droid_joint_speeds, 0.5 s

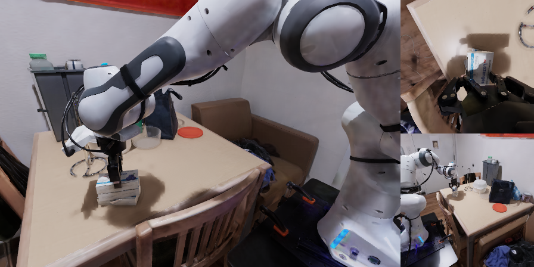R joints 59 42 -24 -91 19 128 141, 539 440 80, 0 0 -100, 92 -39 0, 60. Camera 12 573 481, 68 -61 -42, -65 -76 6

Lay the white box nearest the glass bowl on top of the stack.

[-0.01, 0.01, 0.00, 0.03, 0.01, -0.04, -0.01, 0.00]
